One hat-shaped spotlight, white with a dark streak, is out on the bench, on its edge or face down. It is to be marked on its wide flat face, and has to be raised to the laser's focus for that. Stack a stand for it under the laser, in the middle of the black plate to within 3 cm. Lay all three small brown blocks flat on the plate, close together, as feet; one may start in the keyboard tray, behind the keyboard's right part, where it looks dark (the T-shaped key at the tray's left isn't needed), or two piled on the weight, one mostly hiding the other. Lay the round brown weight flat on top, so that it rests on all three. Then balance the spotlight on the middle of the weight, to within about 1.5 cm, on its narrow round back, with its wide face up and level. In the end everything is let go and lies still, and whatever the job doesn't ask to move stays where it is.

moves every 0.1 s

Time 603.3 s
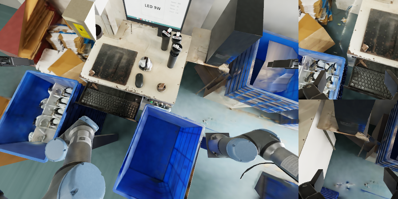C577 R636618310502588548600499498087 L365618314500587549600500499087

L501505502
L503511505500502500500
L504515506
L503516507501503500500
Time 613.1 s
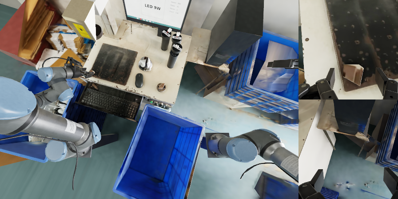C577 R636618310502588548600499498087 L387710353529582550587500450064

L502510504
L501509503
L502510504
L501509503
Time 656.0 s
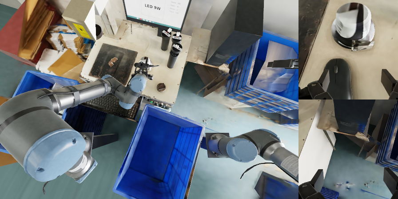C577 R636618310502588548600499498087 L490703340504582557600500493079

L512499492500497500500
L511499493500496500505
L512499492500496500505
L513498491500496500505
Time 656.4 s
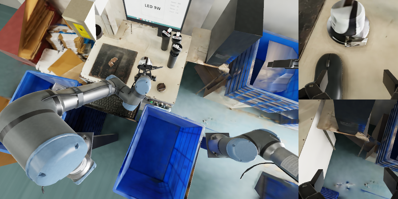C577 R636618310502588548600499498087 L493703338502582557600499497084

L513498491501496501500
L513499491501496501500
L514499490500496500500
L514499490500496500500
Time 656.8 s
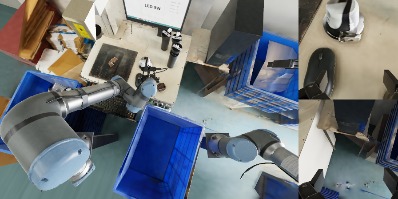C577 R636618310502588548600499498087 L499702334498582557600500503084

L512499492500497500500
L511499492500497500500
L511499492500497500500
L514498491500496500500
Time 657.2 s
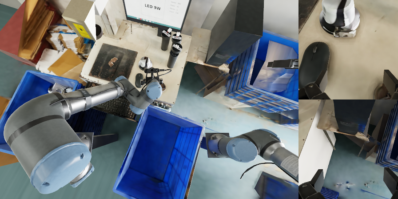C577 R636618310502588548600499498087 L503702331496582557600500507084

L514499491500496500500
L514499491500496500500
L513499490500496500500
L513499491501496500500
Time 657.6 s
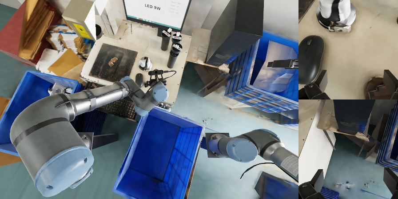C577 R636618310502588548600499498087 L508702328493582557599500512084

L511499492500496500500
L511499492500497500500
L512498492500497500500
L512499491501497500500
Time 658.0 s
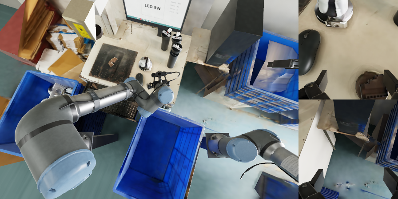C577 R636618310502588548600499498087 L512701325491582556599500516084

L511499492500496500500
L510499493500497500500
L510499494500497500500
L508499494
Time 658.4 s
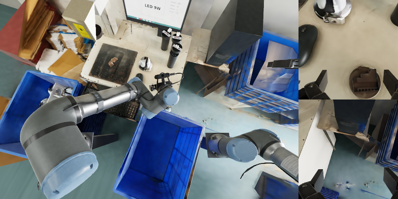C577 R636618310502588548600499498087 L516701323488582556598500520084

L507499495500498500500
L507499495500498500500
L507500496
L505500497
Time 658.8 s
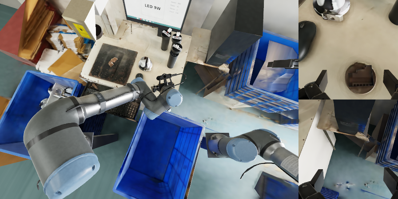C577 R636618310502588548600499498087 L519701321487582556598500522084

L504500497501499500500
L504499497501498500500
L504499497
L504499497
